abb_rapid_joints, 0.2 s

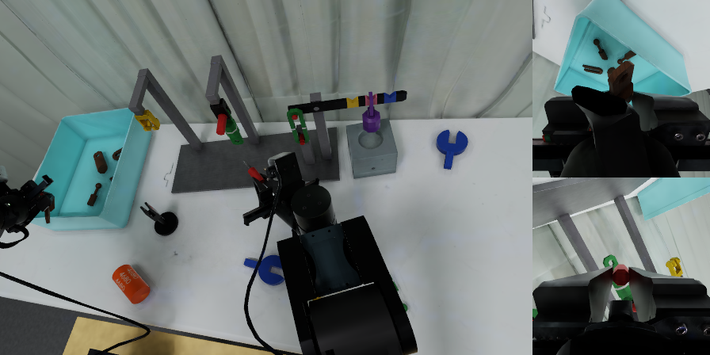R joints 22 136 63 66 -28 20, 470 50 117, 59 79 -15, -68 59 43, 16. L joints 34 94 59 -15 6 -12, 360 496 177, 56 29 -77, -65 73 -20, 26. Camera 165 -189 705, 45 32 -84, 20 -95 -26
T_ROB_R: MoveAbsJ [22.4,135.8,62.7,65.9,-28.4,19.9], vmax, fine, tool0;
T_ROB_R: g_MoveTo 15.7;
T_ROB_L: MoveAbsJ [34.1,94.3,58.9,-14.8,6.2,-12.2], vmax, fine, tool0;
T_ROB_L: g_MoveTo 25.8;

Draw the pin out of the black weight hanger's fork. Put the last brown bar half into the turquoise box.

T_ROB_R: MoveAbsJ [23.0,135.5,61.7,68.2,-25.3,26.0], vmax, fine, tool0;
T_ROB_R: g_MoveTo 0.0;
T_ROB_L: MoveAbsJ [36.6,95.2,63.1,-17.1,5.0,-8.4], vmax, fine, tool0;
T_ROB_L: g_MoveTo 0.0;
